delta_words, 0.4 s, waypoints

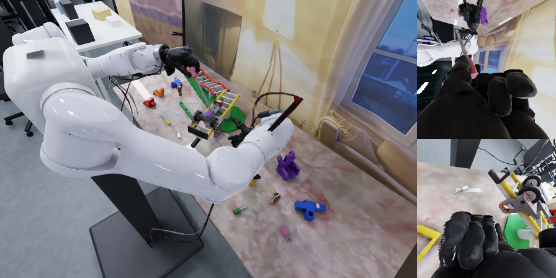R 77 628 572, -86 0 51, -1 -100 -2, 93, tips -59 -93 179, -59 -212 187, -18 -134 104, -4 -136 98, 14 -135 95. L -57 400 693, 37 34 -86, 88 -44 20, 15, tips 15 142 191, 13 167 180, 1 131 108, 14 131 99, 30 132 94. Camera 773, 0 75 66, 100 0 0

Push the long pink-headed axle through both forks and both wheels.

R left 11 down 20 away 2 tipnear 1 open 1t500500500i500500500l500500500 L right 0 close 11t500500500i500500500
